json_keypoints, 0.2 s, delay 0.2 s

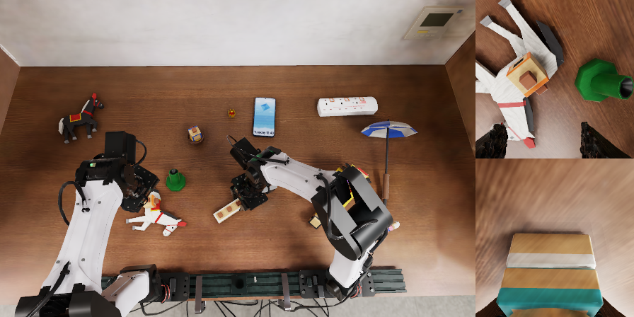R 228 8 15, -21 32 -92, -84 -54 0, 31. L 233 261 125, 15 0 -99, 84 -52 13, 50. Camera 14 29 860, 39 -2 -92, -2 -100 1
{"right": {"points": [252.6, -30.7, 126.0, 249.2, 21.4, 15.0, 206.1, -6.2, 15.2]}, "left": {"points": [215.2, 261.2, 243.7, 262.2, 242.7, 129.4, 203.3, 279.4, 120.6]}}

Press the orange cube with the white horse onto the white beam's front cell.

{"right": {"points": [252.6, -30.7, 126.0, 236.0, 13.0, 15.1, 219.2, 2.2, 15.1]}, "left": {"points": [216.4, 264.9, 231.5, 266.8, 260.1, 117.2, 197.7, 270.6, 108.0]}}
